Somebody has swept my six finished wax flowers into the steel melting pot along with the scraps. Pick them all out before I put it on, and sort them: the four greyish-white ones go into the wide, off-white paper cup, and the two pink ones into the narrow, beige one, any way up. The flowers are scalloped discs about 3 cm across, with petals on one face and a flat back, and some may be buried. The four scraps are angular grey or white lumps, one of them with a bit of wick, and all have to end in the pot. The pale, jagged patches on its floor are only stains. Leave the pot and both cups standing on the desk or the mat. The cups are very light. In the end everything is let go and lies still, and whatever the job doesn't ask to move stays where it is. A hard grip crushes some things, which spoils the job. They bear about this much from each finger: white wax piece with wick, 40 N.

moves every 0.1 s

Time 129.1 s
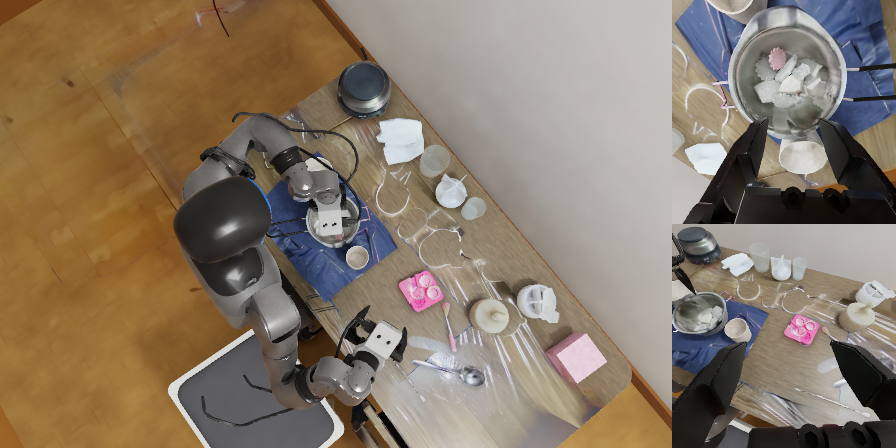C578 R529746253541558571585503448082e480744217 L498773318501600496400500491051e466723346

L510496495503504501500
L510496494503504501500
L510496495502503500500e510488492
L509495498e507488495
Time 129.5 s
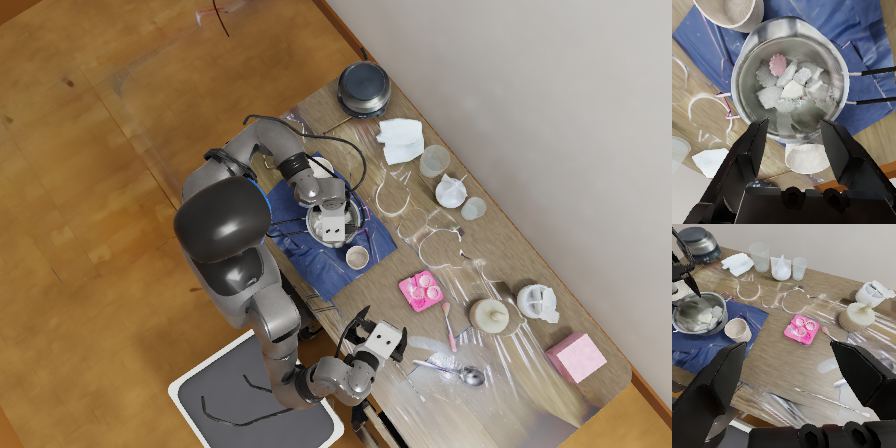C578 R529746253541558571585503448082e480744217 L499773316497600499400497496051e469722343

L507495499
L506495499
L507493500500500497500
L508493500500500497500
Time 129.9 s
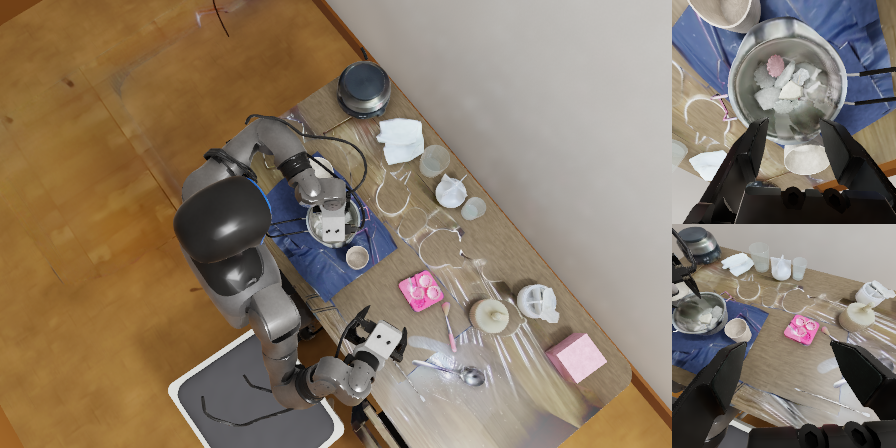C578 R529746253541558571585503448082e480744217 L499774316496600499400496497051e469721343

L508493500501499497500
L506495500
L504496499
L502498500
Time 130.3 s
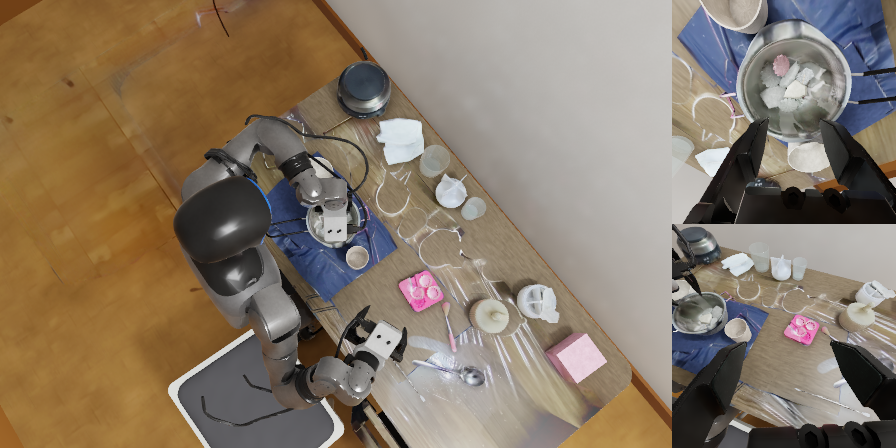C578 R529746253541558571585503448082e480744217 L500772316498600499400498496051e470720343

L502498500
hold
hold
hold
hold
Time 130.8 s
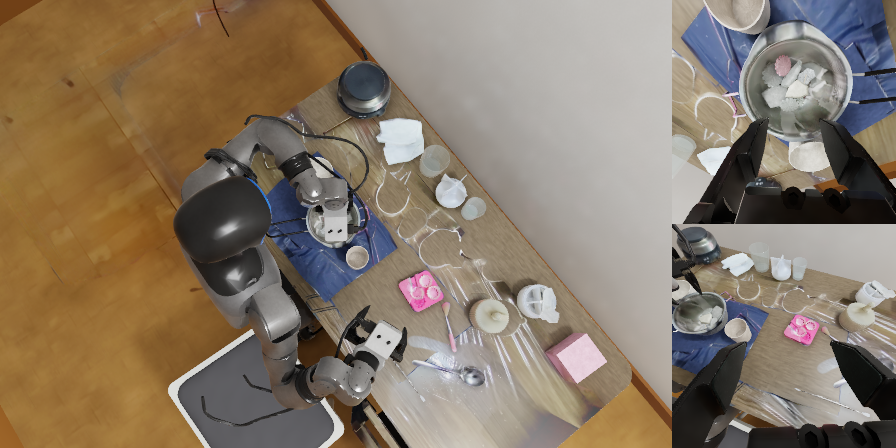C578 R529746253541558571585503448082e480744217 L500772316498600499400498496051e470720342

L501507502505494500487
L501514504510488500487
L501520507514483501492
L501521511515481501500
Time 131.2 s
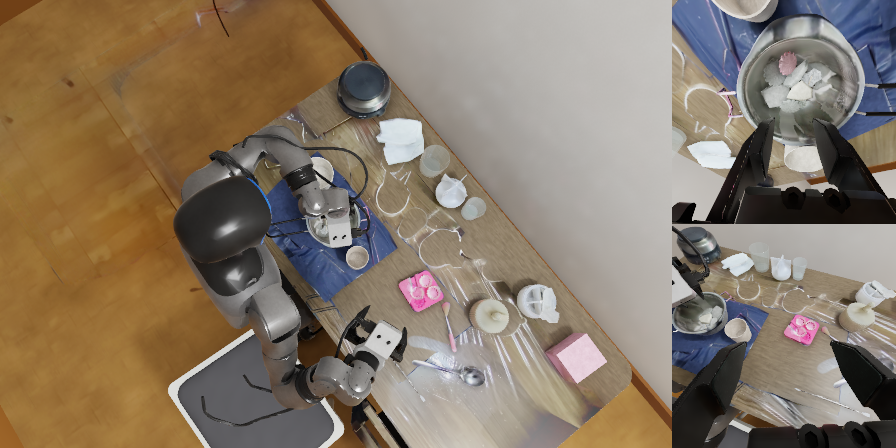C578 R529746253541558571585503448082e480744217 L501776315497600510401499484038e474722337

L500522512515480501500
L500521512516480501500
L499522512512486501500
L499524514508490501500
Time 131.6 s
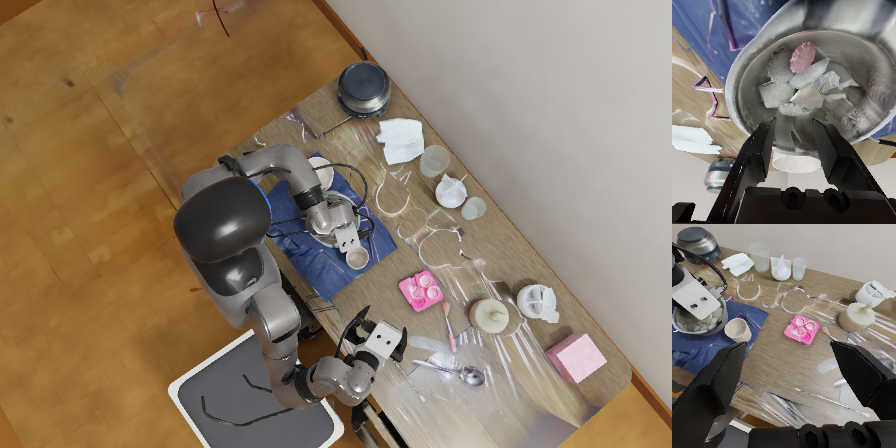C578 R529746253541558571585503448082e480744217 L501783318493597523406501465038e477727330

L498524512504495501500
L499522510503499500500
L499517507
L499514506
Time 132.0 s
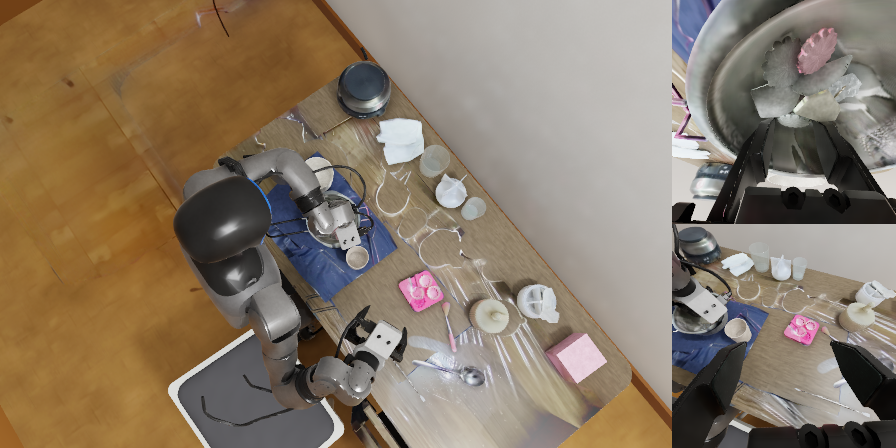C578 R529746253541558571585503448082e480744217 L501790320492596525407502462038e476731330

L499508505501501500482
L499507504501501500482
L498507504501501500489
L497506504
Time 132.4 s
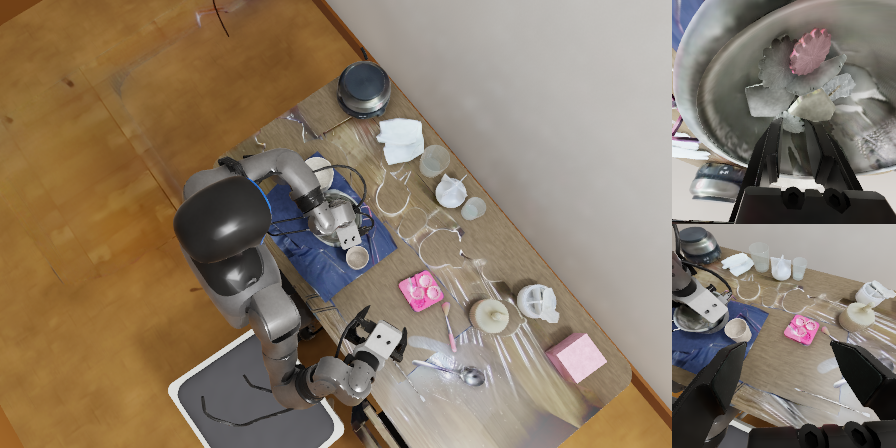C578 R529746253541558571585503448082e480744217 L501790320492597525408502462021e476732330

L497506503
L497506503
L498497500
L498487498
L497479497498501500500
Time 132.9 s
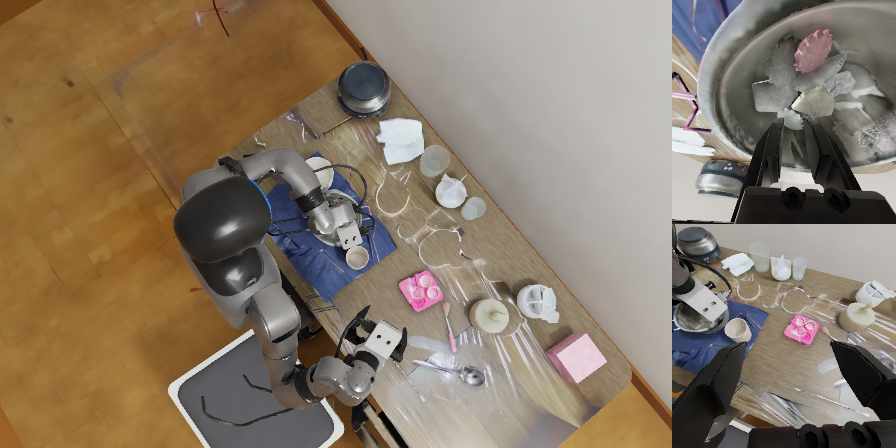C578 R529746253541558571585503448082e480744217 L502787320494596526407504463020e476730330

L494476495494500500500
L492474497489500499500
L491473495485501498500
L491471497482501497500
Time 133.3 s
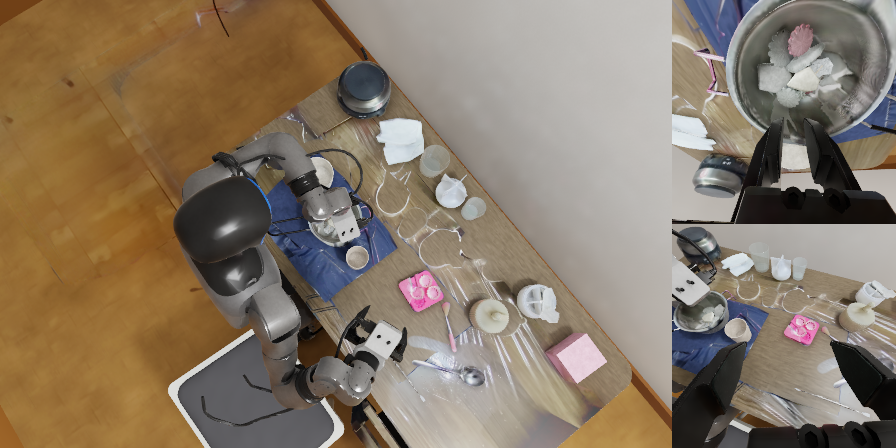C578 R529746253541558571585503448082e480744217 L500778320496599513408501461020e474724337

L491471495481502496500
L494481493487503497500
L496492494494502499500
L497500495
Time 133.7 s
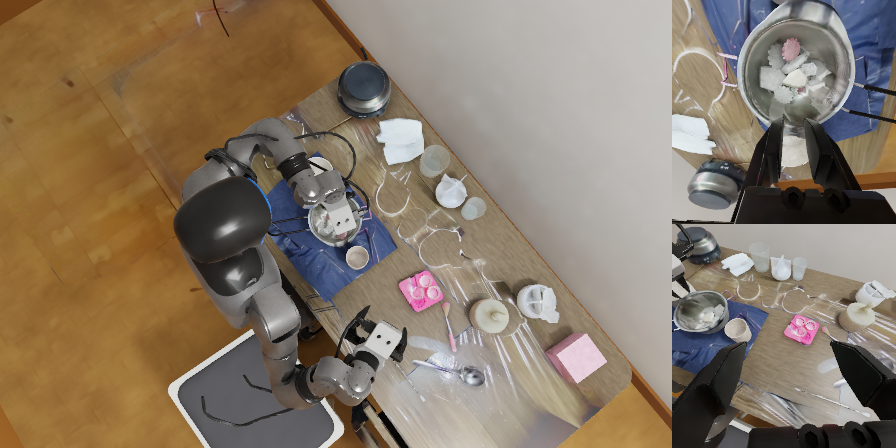C578 R529746253541558571585503448082e480744217 L499771319500600500408500462020e470722343

L497501498
L497501499
L498501499
L498501499
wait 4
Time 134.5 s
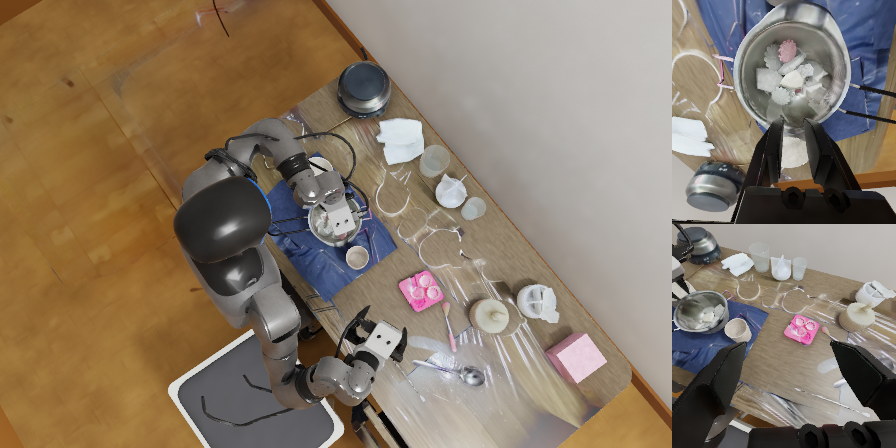C578 R529746253541558571585503448082e480744217 L498772319499600499407499462020e470722343

L501503501502502500520
L502506501504503500520
L503508501505504500511
L505508503506504499500
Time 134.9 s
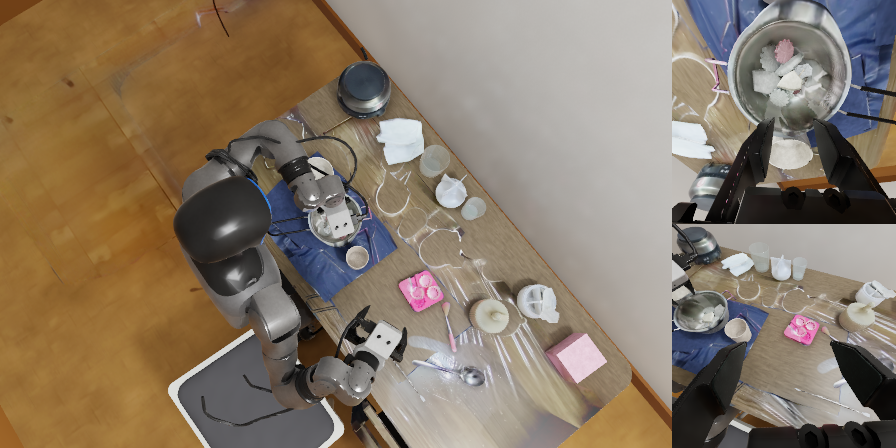C578 R529746253541558571585503448082e480744217 L498773318498600502406499465039e471723342

L505508503506504500500
L505508503507504500500
L504505503505503499500
L504504504505503499500
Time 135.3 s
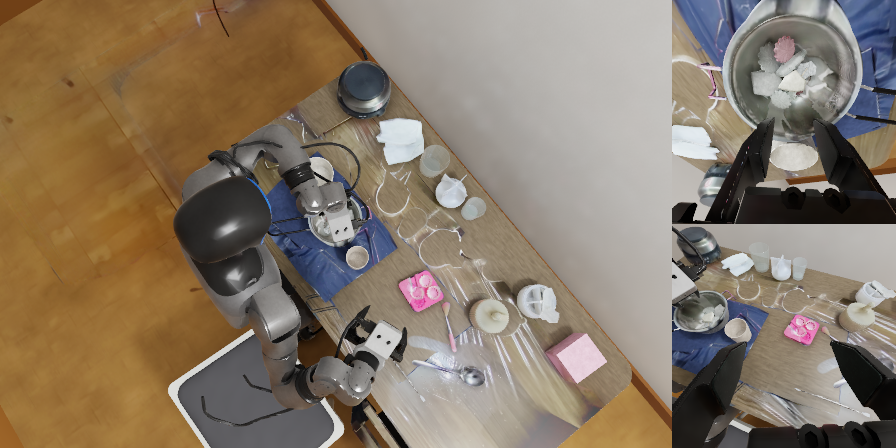C578 R529746253541558571585503448082e480744217 L499776318497600508405499469039e472723340

L505505503505504499500
L505507503506504499500
L506507503507504499500
L505507504507504499500
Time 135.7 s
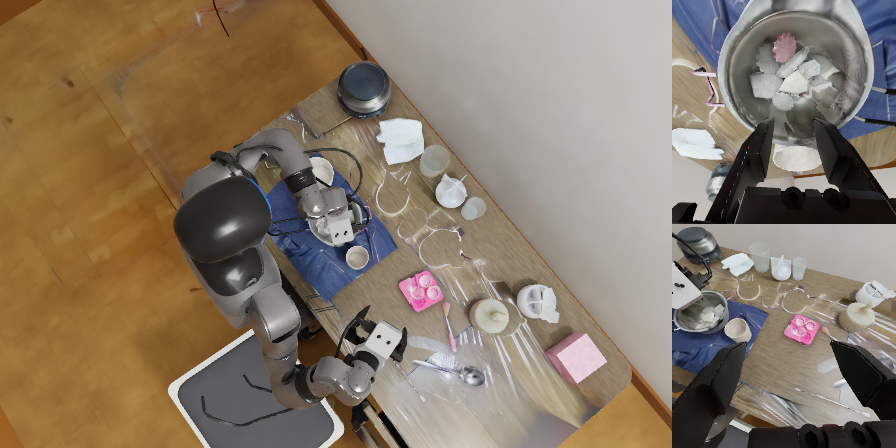C578 R529746253541558571585503448082e480744217 L499779319497599513403500474039e473724338

L506507504507504499500
L505504504505503498500
L505504504504503498500
L504505504504503499500
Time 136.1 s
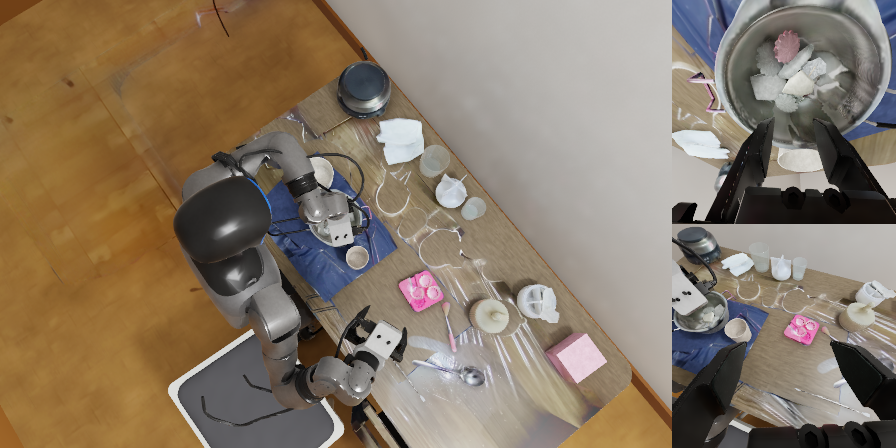C578 R529746253541558571585503448082e480744217 L500781319498598518403502477039e475724336

L504507503505503499500
L504508503505504499500
L503508504505503499500
L503508504505503500500
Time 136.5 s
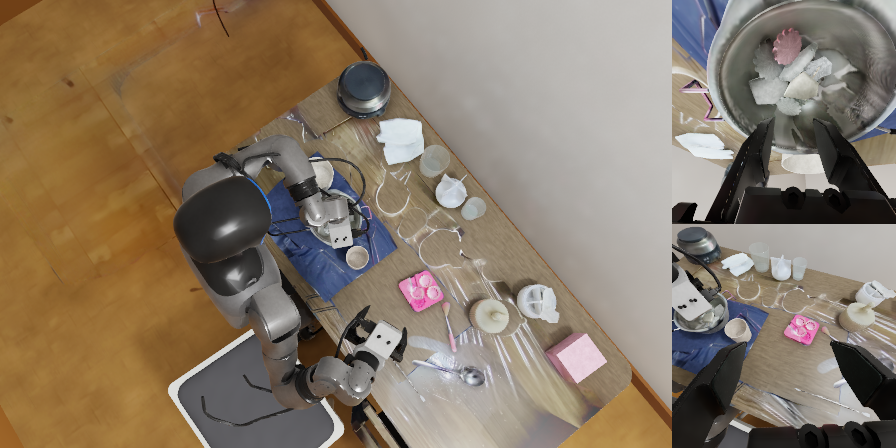C578 R529746253541558571585503448082e480744217 L501783319498597522402502482039e475726335

L503508504504502500500
L503508504
L503508504
L502508504
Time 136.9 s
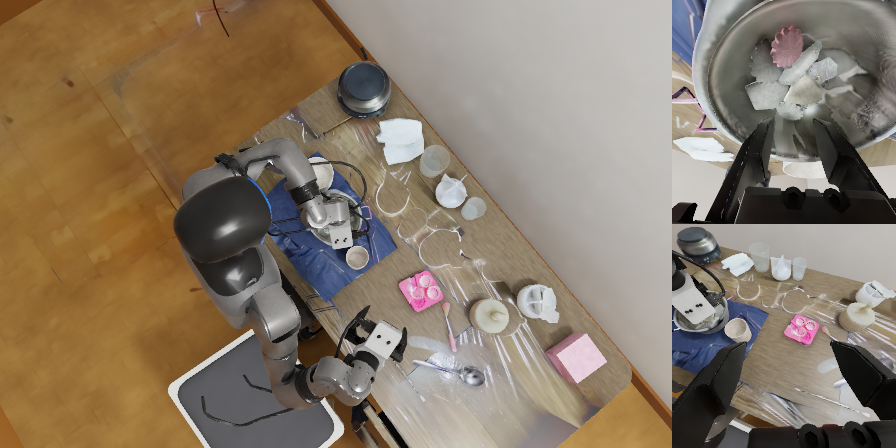C578 R529746253541558571585503448082e480744217 L501786320497597524402502482039e475727334

L502508504
L502506504
L503506504
L503507504
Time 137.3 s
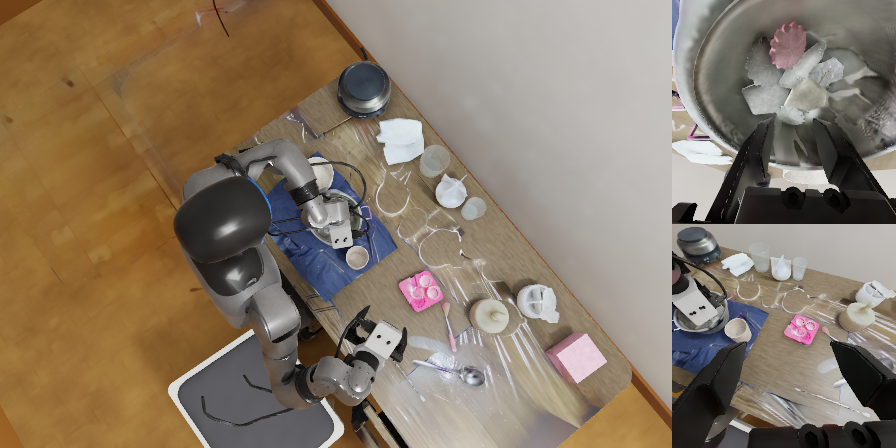C578 R529746253541558571585503448082e480744217 L501788321498597524402502482039e475729334

L502508504
L502507503
L502507503
L502507504
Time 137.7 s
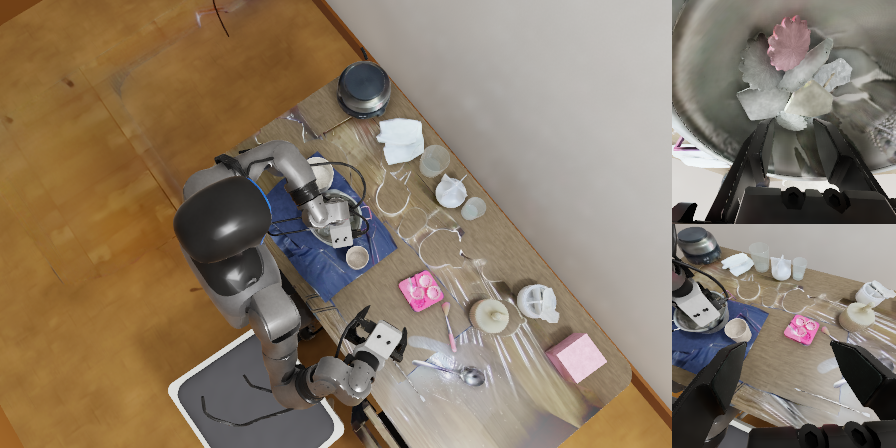C578 R529746253541558571585503448082e480744217 L501791322498597524402502482039e474730334

L502505503
L502502502
L502501502
L502501501
L502501501
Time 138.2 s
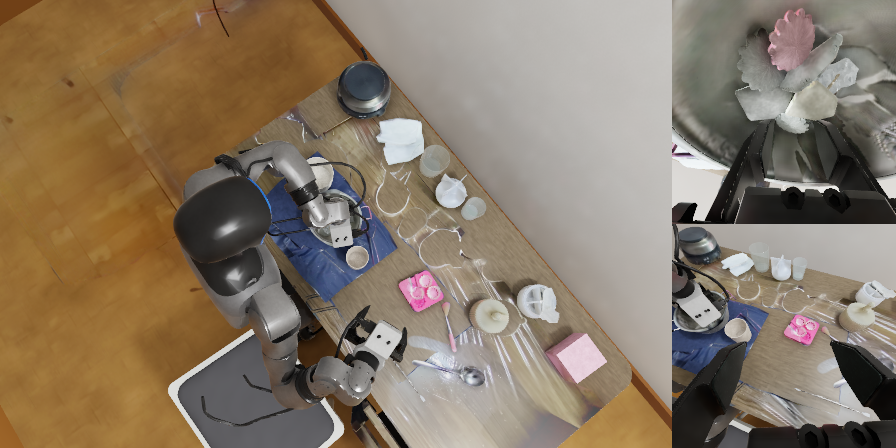C578 R529746253541558571585503448082e480744217 L501792322498597524402502482039e474731334

L501500502
L501500501
hold
hold
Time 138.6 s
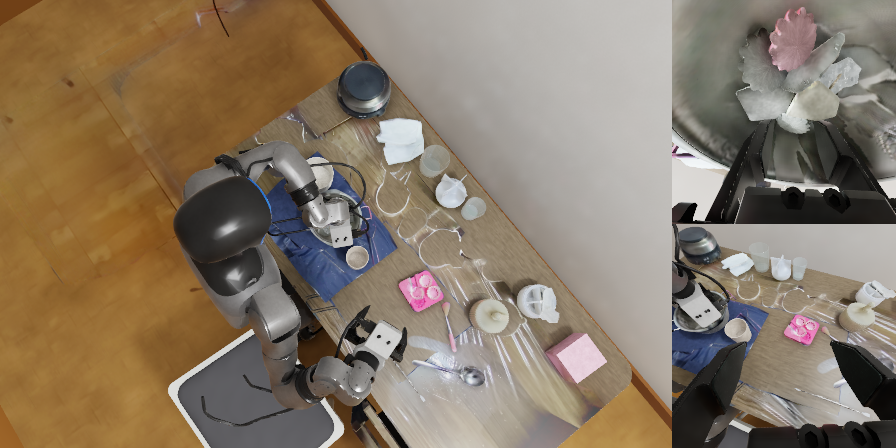C578 R529746253541558571585503448082e480744217 L502792322498597525402503483039e474731334

hold
hold
L500500500500500499480
L500500500500500499480
L500500500500500500489
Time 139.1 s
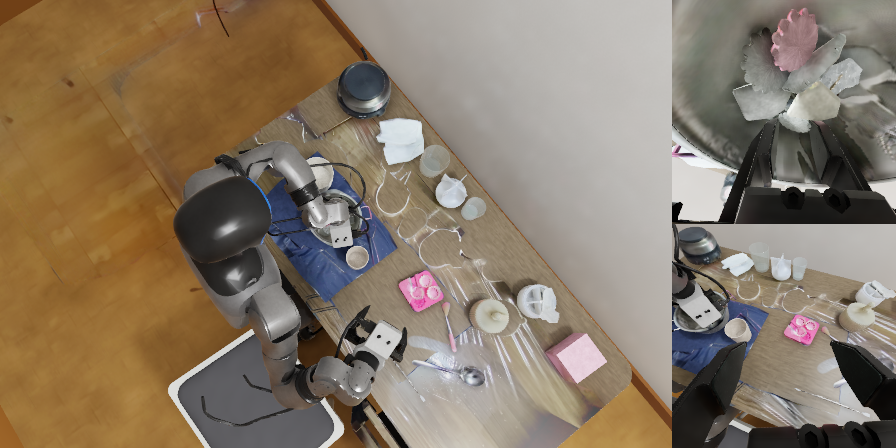C578 R529746253541558571585503448082e480744217 L502792322499597525401504483029e474731334

L499500501500500500491
L499500501500500500491
L499500500500500500491
L500491498
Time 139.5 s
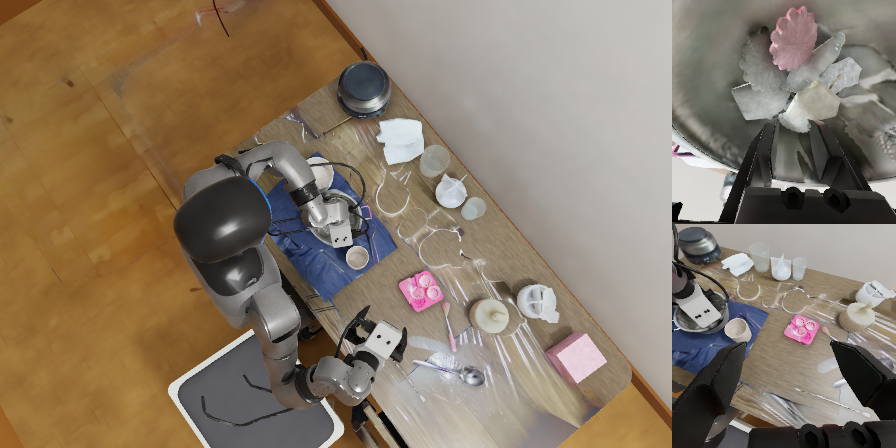C578 R529746253541558571585503448082e480744217 L502792322499597525401504483029e474731334

L500482496
L499475494497500500490
L497473493494499501490
L495472494488500501490
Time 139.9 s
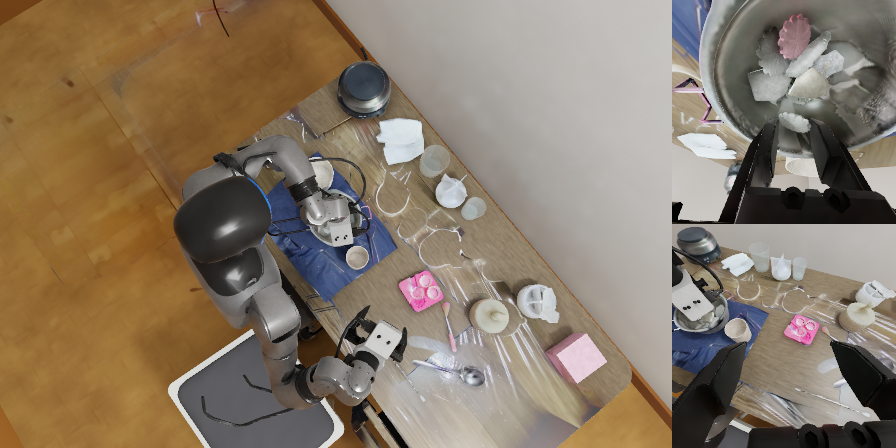C578 R529746253541558571585503448082e480744217 L502783321500597522402504483029e474726336

L494470493484500501490
L494469494481501501490
L494468491481502500490
L497477493487502500490
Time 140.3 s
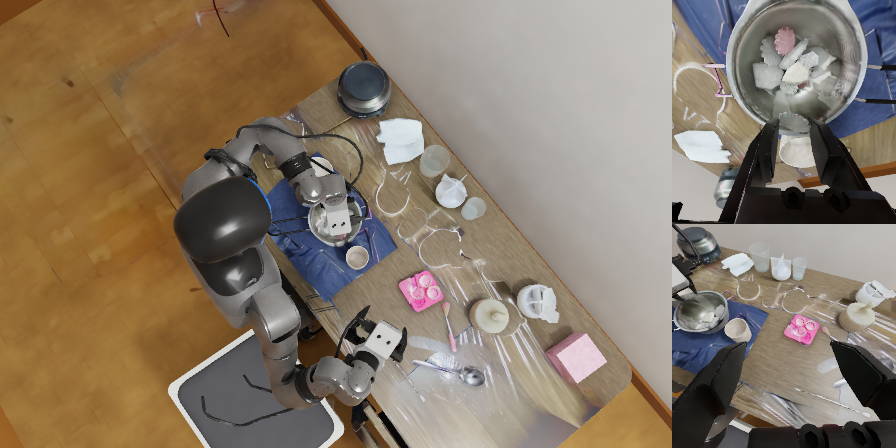C578 R529746253541558571585503448082e480744217 L499774321499600503402499480029e469721343

L499487493493502499490
L501495495497502500490
L501497497
L501498499
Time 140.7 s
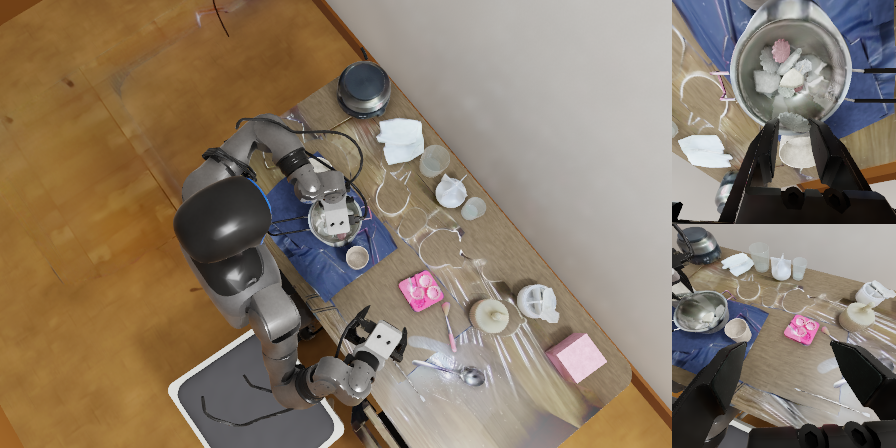C578 R529746253541558571585503448082e480744217 L499772320498600500402498483029e468720344

L501498499
L501498499
hold
hold
